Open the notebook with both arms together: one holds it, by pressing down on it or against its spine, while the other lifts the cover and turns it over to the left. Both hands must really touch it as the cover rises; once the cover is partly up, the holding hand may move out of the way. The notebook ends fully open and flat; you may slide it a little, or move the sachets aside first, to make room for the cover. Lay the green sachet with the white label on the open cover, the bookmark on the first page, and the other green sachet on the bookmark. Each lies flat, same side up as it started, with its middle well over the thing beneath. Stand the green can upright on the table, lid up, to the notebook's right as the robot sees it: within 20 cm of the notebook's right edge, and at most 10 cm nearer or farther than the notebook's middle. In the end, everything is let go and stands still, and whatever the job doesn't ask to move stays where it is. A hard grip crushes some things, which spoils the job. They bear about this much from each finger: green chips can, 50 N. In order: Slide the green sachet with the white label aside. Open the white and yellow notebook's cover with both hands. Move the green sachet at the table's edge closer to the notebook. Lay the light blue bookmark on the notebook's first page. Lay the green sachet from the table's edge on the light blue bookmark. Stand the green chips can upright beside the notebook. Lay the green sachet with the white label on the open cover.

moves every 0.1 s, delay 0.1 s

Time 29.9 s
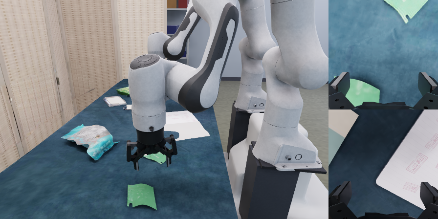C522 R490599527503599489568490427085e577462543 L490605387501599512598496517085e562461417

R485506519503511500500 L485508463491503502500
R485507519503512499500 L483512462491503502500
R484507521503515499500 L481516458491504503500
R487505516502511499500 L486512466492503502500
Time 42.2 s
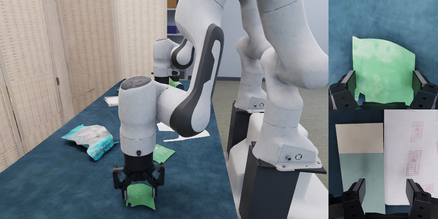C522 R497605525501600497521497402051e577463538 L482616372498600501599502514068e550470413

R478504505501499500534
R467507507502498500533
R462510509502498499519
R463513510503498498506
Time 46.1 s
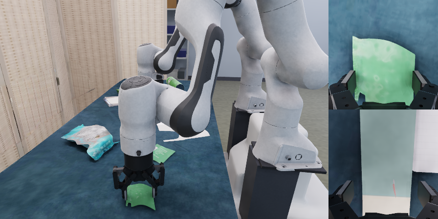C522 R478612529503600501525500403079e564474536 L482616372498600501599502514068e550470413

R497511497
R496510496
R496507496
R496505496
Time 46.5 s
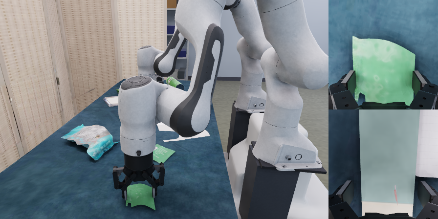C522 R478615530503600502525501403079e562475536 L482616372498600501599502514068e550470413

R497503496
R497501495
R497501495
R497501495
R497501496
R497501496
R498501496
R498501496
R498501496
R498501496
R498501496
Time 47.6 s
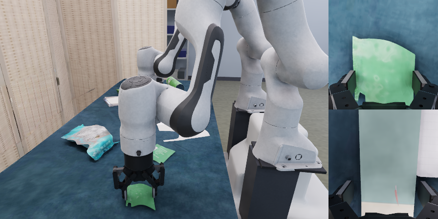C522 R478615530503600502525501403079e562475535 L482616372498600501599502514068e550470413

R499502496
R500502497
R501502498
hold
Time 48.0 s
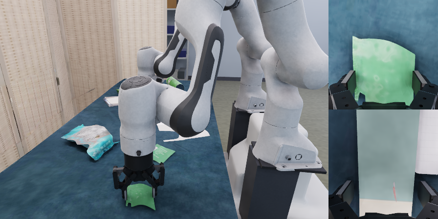C522 R477615529501600501526501403079e562475535 L482616372498600501599502514068e550470413

hold
hold
hold
hold
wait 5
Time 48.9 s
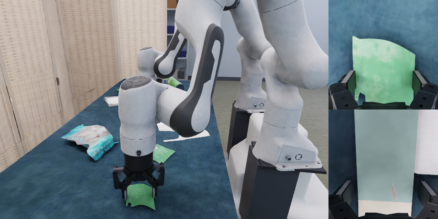C522 R477616529501600501525500403079e562476535 L482616372498600501599502514068e550470413

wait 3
R500498500500500500495
R500499500500500500495
R500499500500500500490
R500499500500500500495
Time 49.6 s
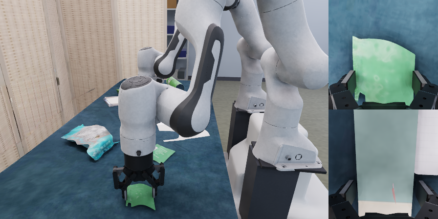C522 R477616529501600500525500403074e562475535 L482616372498600501599502514068e550470413

R500499500500500500477
R501502501500500500482
R501502501500500500483
R503503501501500500487
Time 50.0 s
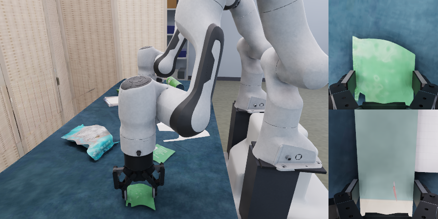C522 R477615528501600500525500403064e562475535 L482616372498600501599502514068e550470413

R502502501501500500487
R501502501501500500487
R501502501
R501502501
R500500500
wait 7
R500495500
R500491500
R500482501
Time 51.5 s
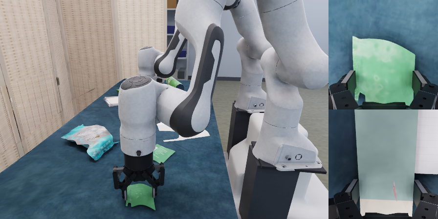C522 R477615528501600500524500403064e563475535 L482616372498600501599502514068e550470413

R500473502
R507466496500500500490
R516461490
R528468481
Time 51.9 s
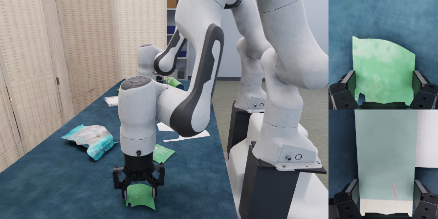C522 R477610526499600500523500403064e565472535 L482616372498600501599502514068e550470413

R538477475500500498490
R536486479
R535492481
R532495483501500499490
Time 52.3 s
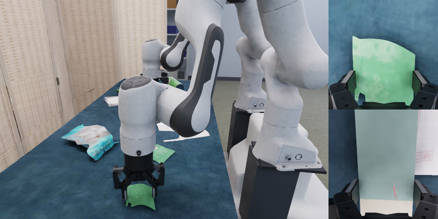C522 R486606518501600499522499403064e571468534 L482616372498600501599502514068e550470413

R529497484
R527498483
R526499483
R525499483501500501490
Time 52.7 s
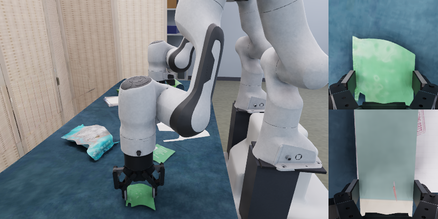C522 R494607512502600499521499402064e574466532 L482616372498600501599502514068e550470413

R521500486
R518500489
R512501493
R509501496
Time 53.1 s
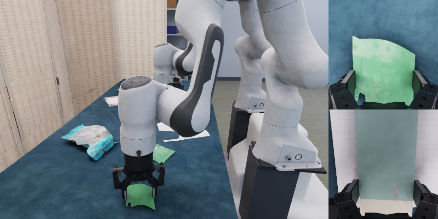C522 R499610507502600499520499402064e576466530 L482616372498600501599502514068e550470413

R505502499 L500495500
R502504500 L500490500
R501506501 L500477501
R500508501 L501465502
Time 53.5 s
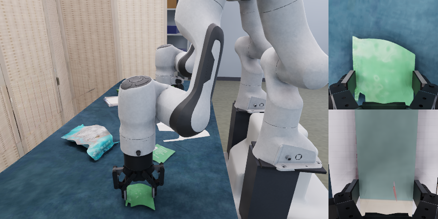C522 R501611507502600499520499402064e576466530 L481616372497600501599503514068e551469413

R499507500 L506459515500495500490
R498506500 L512457528500490499490
R497504500 L514465529499491499490
R497502500501499501521 L520476539499489498490
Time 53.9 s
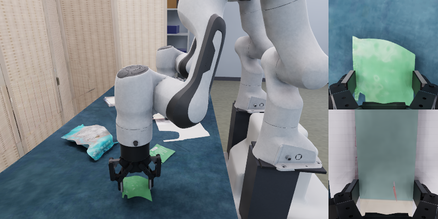C522 R501612507502600500520499402064e575466529 L479608376496600502598503520068e554466415

R497501500501499501521 L524485544499487498490
R497501500500499501521 L527490548498484498490
R497501500501499500512 L524491538498488499490
R498501500 L523490539498487500490
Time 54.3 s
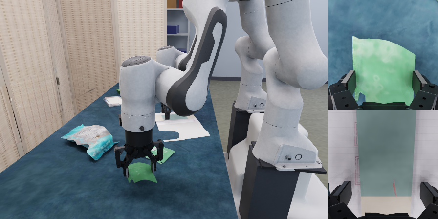C522 R501612507501600500520499402085e575466529 L482607388498600502594501533068e559463420

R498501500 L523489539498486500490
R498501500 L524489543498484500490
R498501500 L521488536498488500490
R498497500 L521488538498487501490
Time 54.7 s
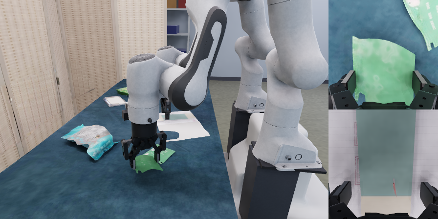C522 R501612507501600500520500402085e575466529 L485607400499600502589500546068e561461423

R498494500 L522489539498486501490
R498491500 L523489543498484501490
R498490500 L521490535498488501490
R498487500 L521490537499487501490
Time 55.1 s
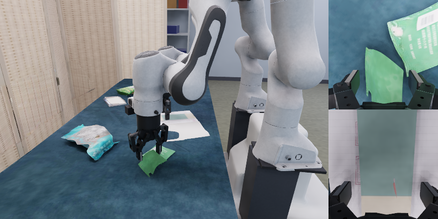C522 R501612507501600500521500402085e575466529 L488606412499600501582500558052e564459427

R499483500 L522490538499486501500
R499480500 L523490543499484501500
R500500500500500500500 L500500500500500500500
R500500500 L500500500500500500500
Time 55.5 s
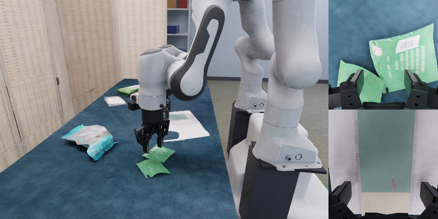C522 R500610506500600500521500402085e576466530 L490606422500600501574500567051e566458429

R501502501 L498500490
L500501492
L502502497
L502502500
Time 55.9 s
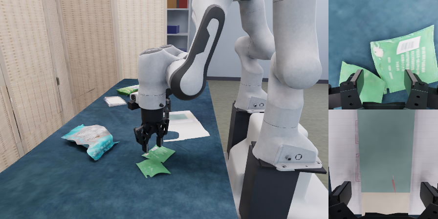C522 R501611507501600500521500402085e576466530 L489606420499600501575500566051e566458429

L502502500
L502501500
hold
hold
L502503491500503500534
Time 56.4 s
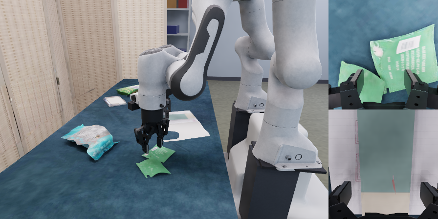C522 R501611507501600500521500402085e576466530 L489606420499600501575500566051e566459428

L502505482499506499534
L503508471499509499532
L502509466499509499519
L501509467499509500507
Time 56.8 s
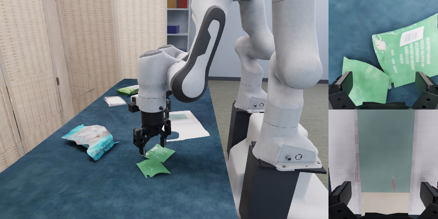C522 R501611506501600500521500402085e576466530 L490608414500600501580499560085e565459427

L500506478499506500500
L499505483499505500500
L499504487499505501500
L499504488499505501500
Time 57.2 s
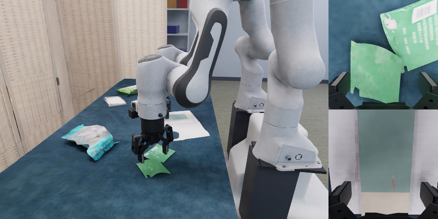C522 R501611507500600500521500402085e576466530 L491609407501600500583499555085e563460426

L500504487499504501500
L500504488499503501500
L500503489499503501500
L499503489499503501500
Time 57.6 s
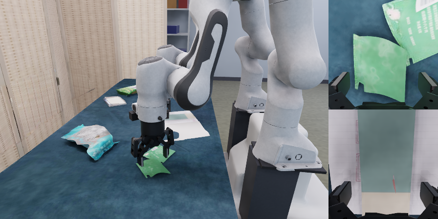C522 R501611507500600500521500402085e576466530 L491610404501600500586500552085e562461425

L499503490499503500500
L499502493
L499502496
L499501498
